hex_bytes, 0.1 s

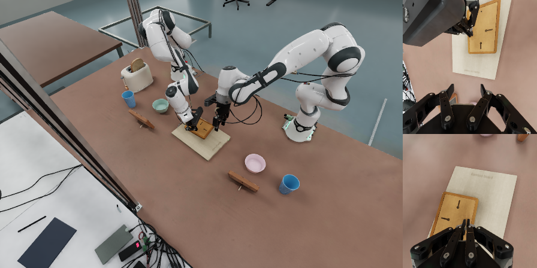R -44 996 797, 34 94 2, -37 15 -92, 7. L 102 883 718, -8 96 -26, 59 26 77, 74. Camera 1056, -1 80 60, 100 1 0

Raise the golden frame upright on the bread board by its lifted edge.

7FE8137F886181D817FFF87787F7EF86C80E8032BA
